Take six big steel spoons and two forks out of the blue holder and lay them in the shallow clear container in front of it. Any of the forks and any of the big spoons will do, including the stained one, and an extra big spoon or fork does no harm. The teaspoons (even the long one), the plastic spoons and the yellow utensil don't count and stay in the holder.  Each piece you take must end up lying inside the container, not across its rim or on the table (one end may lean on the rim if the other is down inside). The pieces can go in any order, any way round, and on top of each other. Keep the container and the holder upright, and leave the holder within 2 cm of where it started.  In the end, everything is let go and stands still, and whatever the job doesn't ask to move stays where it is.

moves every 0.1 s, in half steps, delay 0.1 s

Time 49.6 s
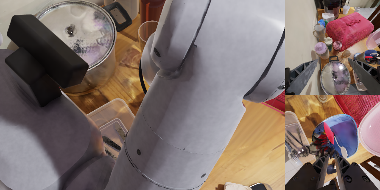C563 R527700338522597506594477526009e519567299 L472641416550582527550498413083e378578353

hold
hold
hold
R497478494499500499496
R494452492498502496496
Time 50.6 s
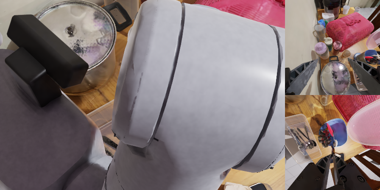C563 R523675332524597502594476526004e511559275 L472641416550582527550498413083e378578353

R486382495504500501497e469492399
R504402476504492507497e514510389
R527424457507486510497
R528448450505482521497
R528456452502478524497e555544406
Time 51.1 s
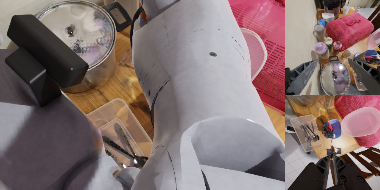C563 R525655325519598504592481534004e513560252 L472641416550582527550498413083e378578353

R526464461499476527497e545540435
R523468470498476528497
R522472474494476527497
R522476477492474526497e500498506
R515488487496486516497e490492510
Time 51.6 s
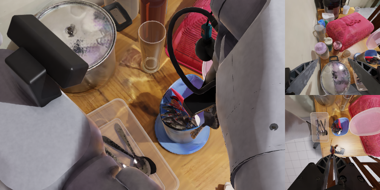C563 R531645314492600501581506559004e522567239 L472641416550582527550498413083e378578353

R510498495
hold
hold
hold
R501506501500498503497e504500501
R507524504500494506497e517504508
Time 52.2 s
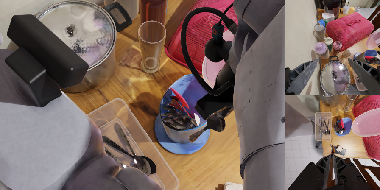C563 R532645314491600500580507559004e522566240 L472641416550582527550498413083e378578353

R513550507503490511497e534508516
R514578508506486517497e552516521
R506600508508484524497e565524528
R493620507509484531497e576532533
R475632504512488536497e580544534
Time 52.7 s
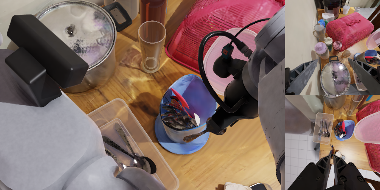C563 R536662317479598506571512569004e532570244 L472641416550582527550498413083e378578353

R453636500518492542497e582554530
R435632496523500546497e579562527
R420620491521508547497e574570523
R410602484520516549497e567576516
R407584482518524548497e558578511
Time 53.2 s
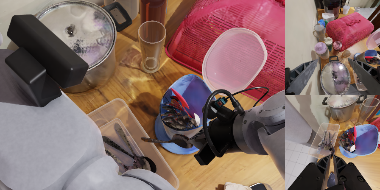C563 R523693320447581525565520574004e550584251 L472641416550582527550498413083e378578353

R414566480516532545497e548574504
R424548478513534539497e538570500
R438534478508534535497e528562496
R451524482504530528497e521552495
R466516484501524520497e514540494
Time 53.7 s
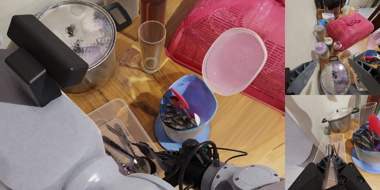C563 R506706317435555553575532558004e560599252 L472641416550582527550498413083e378578353

R477508487502514513497e507524496
R488504492500504506497e504512498
R494502497
hold
hold
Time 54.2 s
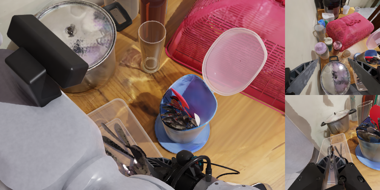C563 R503707315436550558577537552004e562604252 L472641416550582527550498413083e378578353

hold
R496510496501500499497
R496522493503500494497
R495528490503500491497
R495528490503500491497
R495528490503498491497
